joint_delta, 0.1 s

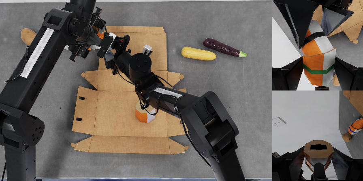R joints 37 133 86 50 -4 111, 510 103 177, 75 66 5, -20 30 -93, 50. L joints -19 124 129 -63 -6 104, 511 144 189, 51 -7 -86, -72 51 -47, 57. Camera -15 -15 848, 46 2 -89, 2 -100 -1

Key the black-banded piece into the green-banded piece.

R503500496509499486458 L502502503489501489459
